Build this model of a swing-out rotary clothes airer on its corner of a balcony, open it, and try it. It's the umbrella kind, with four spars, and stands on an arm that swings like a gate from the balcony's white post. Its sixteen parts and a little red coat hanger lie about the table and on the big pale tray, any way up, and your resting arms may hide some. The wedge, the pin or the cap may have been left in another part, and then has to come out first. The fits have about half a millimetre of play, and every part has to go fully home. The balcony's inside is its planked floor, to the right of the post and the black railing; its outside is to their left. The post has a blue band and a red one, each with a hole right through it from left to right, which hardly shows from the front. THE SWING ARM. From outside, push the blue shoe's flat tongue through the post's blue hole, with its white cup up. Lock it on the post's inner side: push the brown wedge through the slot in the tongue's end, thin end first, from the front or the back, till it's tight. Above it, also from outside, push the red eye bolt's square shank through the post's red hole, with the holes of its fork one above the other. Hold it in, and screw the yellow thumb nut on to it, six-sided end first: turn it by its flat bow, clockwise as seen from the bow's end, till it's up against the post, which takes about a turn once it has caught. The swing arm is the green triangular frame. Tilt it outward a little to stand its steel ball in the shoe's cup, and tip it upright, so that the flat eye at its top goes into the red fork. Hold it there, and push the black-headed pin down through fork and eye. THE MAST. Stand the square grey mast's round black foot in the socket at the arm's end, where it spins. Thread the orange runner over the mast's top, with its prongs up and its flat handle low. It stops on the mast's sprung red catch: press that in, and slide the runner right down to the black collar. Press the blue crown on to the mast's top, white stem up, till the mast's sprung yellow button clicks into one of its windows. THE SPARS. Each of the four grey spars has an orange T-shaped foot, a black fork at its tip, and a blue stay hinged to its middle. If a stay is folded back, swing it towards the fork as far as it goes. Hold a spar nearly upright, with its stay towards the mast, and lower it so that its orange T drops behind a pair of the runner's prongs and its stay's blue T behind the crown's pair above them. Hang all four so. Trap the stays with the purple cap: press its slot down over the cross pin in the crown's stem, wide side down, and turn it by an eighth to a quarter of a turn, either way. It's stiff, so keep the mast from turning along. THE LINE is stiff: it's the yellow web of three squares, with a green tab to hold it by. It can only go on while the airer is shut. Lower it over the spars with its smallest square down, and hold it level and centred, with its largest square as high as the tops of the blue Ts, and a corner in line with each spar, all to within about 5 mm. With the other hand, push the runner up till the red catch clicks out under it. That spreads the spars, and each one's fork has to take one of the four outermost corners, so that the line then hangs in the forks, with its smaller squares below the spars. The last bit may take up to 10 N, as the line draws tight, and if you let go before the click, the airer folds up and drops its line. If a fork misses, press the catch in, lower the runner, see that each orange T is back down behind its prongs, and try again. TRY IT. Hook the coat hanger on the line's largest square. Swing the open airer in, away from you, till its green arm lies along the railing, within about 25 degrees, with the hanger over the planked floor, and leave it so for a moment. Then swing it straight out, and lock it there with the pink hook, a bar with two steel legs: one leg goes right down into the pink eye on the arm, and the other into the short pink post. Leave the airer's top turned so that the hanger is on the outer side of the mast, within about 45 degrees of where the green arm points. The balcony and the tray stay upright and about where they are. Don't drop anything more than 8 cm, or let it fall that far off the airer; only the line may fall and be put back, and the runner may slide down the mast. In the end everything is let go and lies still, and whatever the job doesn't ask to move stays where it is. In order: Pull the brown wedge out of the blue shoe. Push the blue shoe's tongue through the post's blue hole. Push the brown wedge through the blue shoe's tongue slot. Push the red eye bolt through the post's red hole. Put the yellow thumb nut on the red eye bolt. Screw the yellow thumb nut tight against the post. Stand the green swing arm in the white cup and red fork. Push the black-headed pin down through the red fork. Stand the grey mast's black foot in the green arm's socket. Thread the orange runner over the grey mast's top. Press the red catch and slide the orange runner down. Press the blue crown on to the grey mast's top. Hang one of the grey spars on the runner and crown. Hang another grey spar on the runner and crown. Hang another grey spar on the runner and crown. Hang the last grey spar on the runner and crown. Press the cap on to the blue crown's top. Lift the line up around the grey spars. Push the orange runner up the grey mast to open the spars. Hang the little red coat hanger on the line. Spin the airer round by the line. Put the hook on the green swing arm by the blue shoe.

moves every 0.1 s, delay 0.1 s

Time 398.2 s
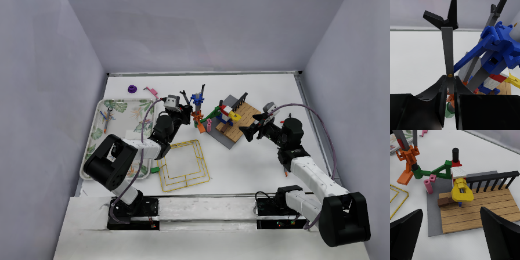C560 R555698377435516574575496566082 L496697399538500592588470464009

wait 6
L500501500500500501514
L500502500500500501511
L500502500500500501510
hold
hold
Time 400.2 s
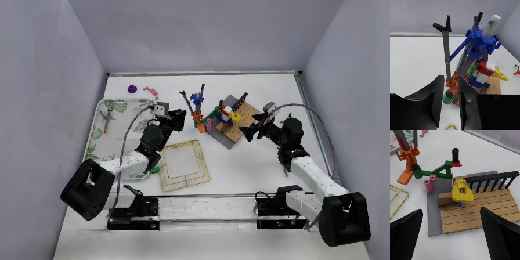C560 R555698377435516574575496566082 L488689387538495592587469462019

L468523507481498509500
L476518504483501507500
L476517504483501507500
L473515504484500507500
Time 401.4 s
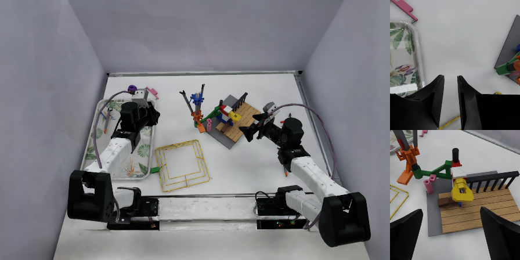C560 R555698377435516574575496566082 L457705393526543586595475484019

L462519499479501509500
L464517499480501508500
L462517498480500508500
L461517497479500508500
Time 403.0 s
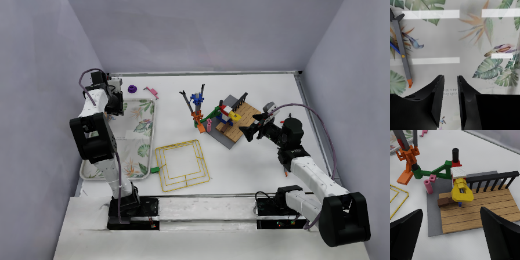C560 R555698377435516574575496566082 L410724403500591542600499501019

L460509486478497508500
L471505484482498506500
L476505479483498505500
L480503479484499504500
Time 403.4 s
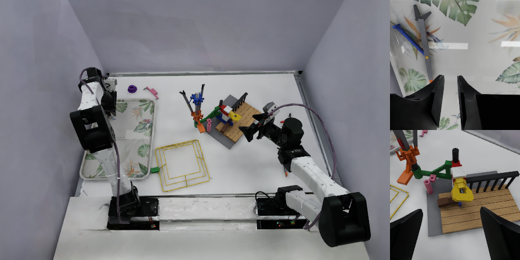C560 R555698377435516574575496566082 L399728404493596528600506503019

L479502484486498504500
L483501484488498503500
L485502482488498502500
L487499482489499502500
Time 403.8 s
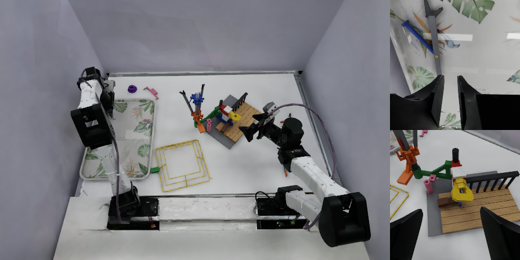C560 R555698377435516574575496566082 L395729404490597521599510503019

L486498485489499502500
L486499484489499502500
L486500484489498502500
L486501483489498502500
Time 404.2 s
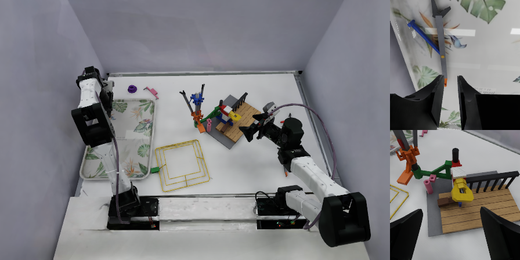C560 R555698377435516574575496566082 L392730404488598517599511503019

L489499483490498501500
L491497483492499501500
L494496483493499500500
L495495484493499500500
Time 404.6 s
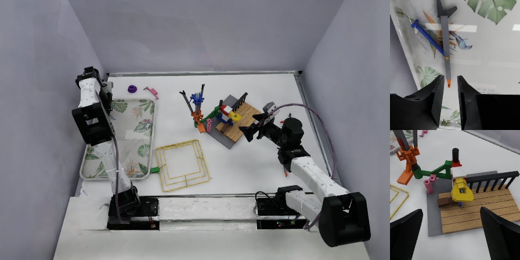C560 R555698377435516574575496566082 L390732404487598513599512503019

L496495484494499500500
L496495485494499500500
L496496486494499500500
L497496489496499500500
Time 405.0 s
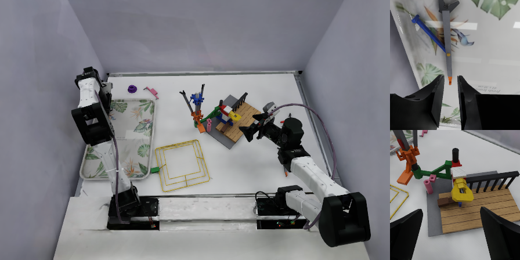C560 R555698377435516574575496566082 L390731402487599511599513503019

L499497494
L501501496
L502501499
hold
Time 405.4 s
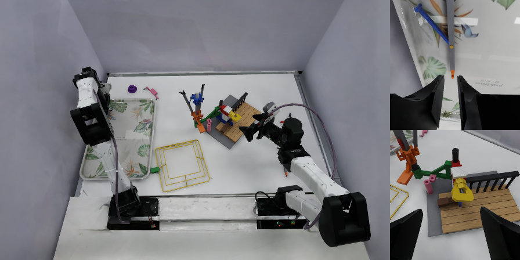C560 R555698377435516574575496566082 L389730400487599508599513504019

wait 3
L500510502
L498519502500500499500
L498520503
L497521505
L496521506502500499500
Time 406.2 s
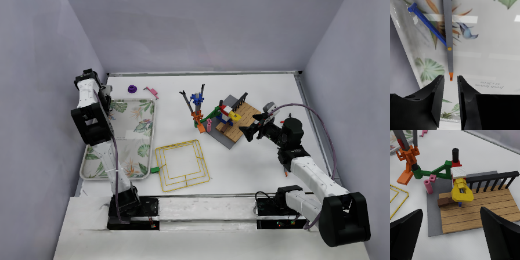C560 R555698377435516574575496566082 L389733399488599506599512504019

L495521506
L495519506
L496517506
L497516506
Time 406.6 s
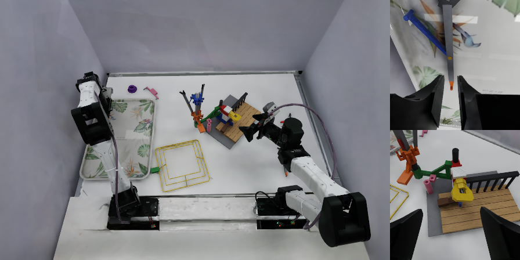C560 R555698377435516574575496566082 L388737399488599506599512504019

L498515506
L498515505
L498515504
L498512504
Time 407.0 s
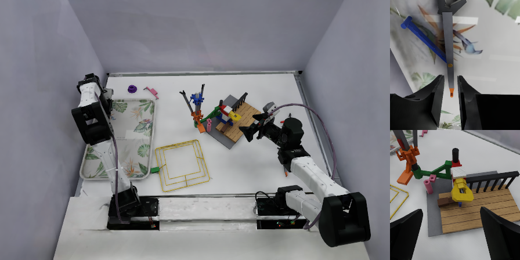C560 R555698377435516574575496566082 L388740400487599507599512504019

L499509504
L499507504
L499507503
L499506503
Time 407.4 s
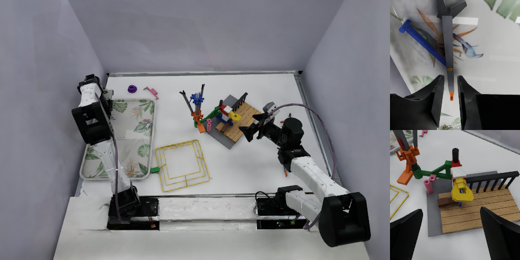C560 R555698377435516574575496566082 L388741400487599507599513504019

L499506503
L500506502
L500504502
L501502501
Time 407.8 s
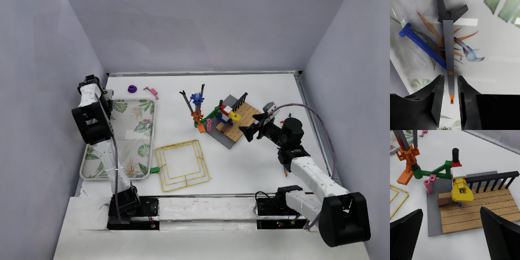C560 R555698377435516574575496566082 L388743400488599508599512504019

hold
hold
hold
hold
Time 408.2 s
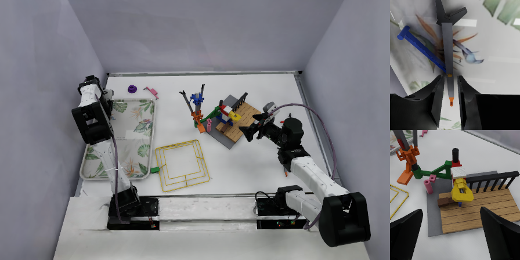C560 R555698377435516574575496566082 L388743401488599508599511504019

L500499500499500500480
L500499500499500500480
L500499500499500500488
L500499500499500500492
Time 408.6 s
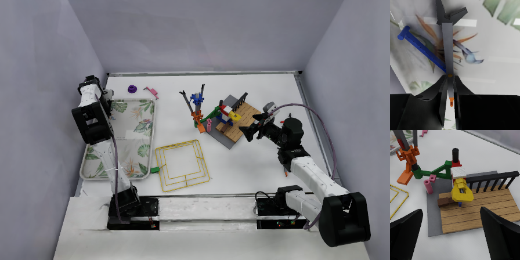C560 R555698377435516574575496566082 L388743401488599508599511504009

L500499499499500500492
L500499499500500500492
hold
hold
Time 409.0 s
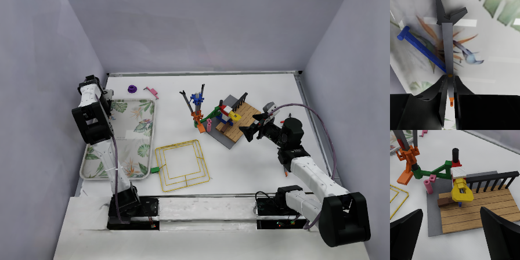C560 R555698377435516574575496566082 L388743401488599508599511504009

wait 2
L501484501
L503468504502501501492
L511457510505503502492
L518453517508504503492
L529449523512506504492
L539440533517509505492
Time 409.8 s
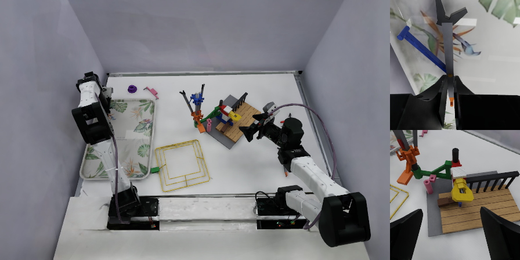C560 R555698377435516574575496566082 L389738402489599508599511502009

L542439537521509506492
L540442536522508505492
L535452533521506504492
L534460530519505503492
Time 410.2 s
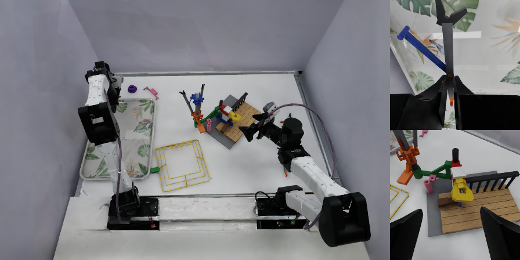C560 R555698377435516574575496566082 L401726410487597522599515492009

L536463529519505502492
L538462529519505502492
L540457529521505502492
L540453529522505501492
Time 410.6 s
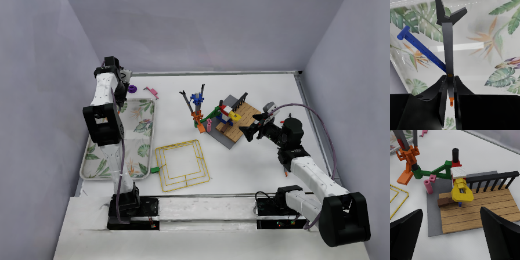C560 R555698377435516574575496566082 L412721416487594532598518487009

L539453526522505501492
L545449526524506500492
L551446526525507499492
L558441524527508498492
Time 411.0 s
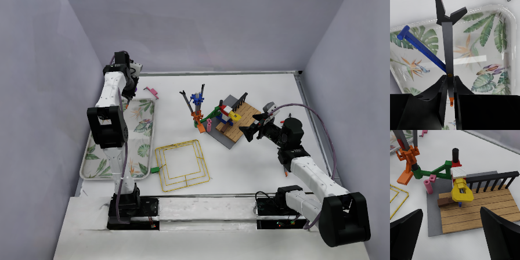C560 R555698377435516574575496566082 L424713421490589544596520481009

L561437524528508497492
L561435519528508496492
L560434517528508495492
L559435512528508494492
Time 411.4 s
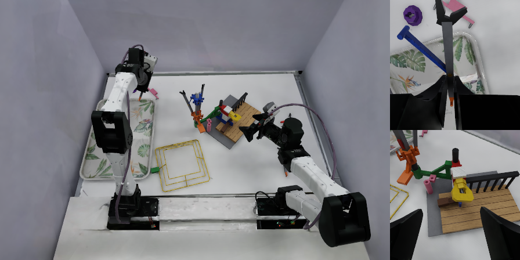C560 R555698377435516574575496566082 L442702425498581559594523473009

L559434508528508493492
L559433504527508492492
L559430502528508490492
L557431499527507489492
